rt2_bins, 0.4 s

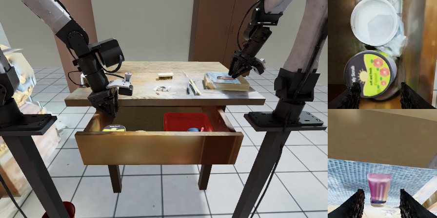R 270 -340 60, 1 43 -90, -100 1 0, 38. L 86 136 -12, -3 -29 -96, -100 2 2, 41. Camera -411 -3 286, 86 -6 -50, -5 -100 2

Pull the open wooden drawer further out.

0 129 127 128 127 128 127 152 127 128 128 129 128 127 146
